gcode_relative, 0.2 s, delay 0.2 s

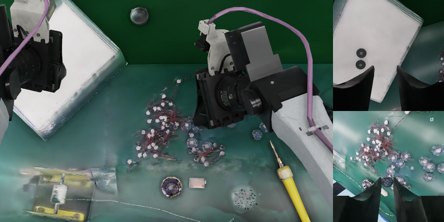R 414 -21 76, 21 51 -83, 37 -83 -42, 19. L 500 246 104, 58 -28 -77, -27 -95 14, 38. Camera 166 51 945, 29 -1 -96, -1 -100 1

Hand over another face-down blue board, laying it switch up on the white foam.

T1 G91 G1 X3.6 Y11.9 Z15.2 A6.6 B3.5 C-0.4 S6.7
T2 G91 G1 X-16.6 Y-18.7 Z11.1 A-3.3 B-4.8 C-4.7 S38.4
